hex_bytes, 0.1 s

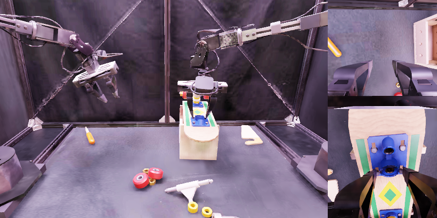R 118 251 646, 0 100 0, -100 0 10, 38. L -186 212 705, 37 87 33, 93 -35 -12, 36. Camera 409, 0 34 94, 100 0 0

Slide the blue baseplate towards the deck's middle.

84B7FF7F27FC8027F23D6800800800800800800663
